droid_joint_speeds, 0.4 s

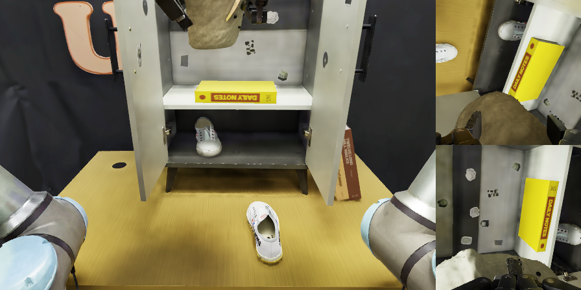R joints 14 -64 -91 -125 22 11, 307 -22 603, 91 16 -37, -37 -7 -93, 0. L joints 10 -125 94 -94 -57 13, 325 110 593, 62 -38 -68, 78 27 56, 70. Camera -361 7 591, 92 5 -40, 4 -100 -2

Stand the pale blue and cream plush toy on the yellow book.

[-0.15, 0.08, -0.15, 0.57, 0.00, -0.53, 1.00, 0.03, 0.09, -0.07, 0.04, 0.06, -0.11, 0.20]
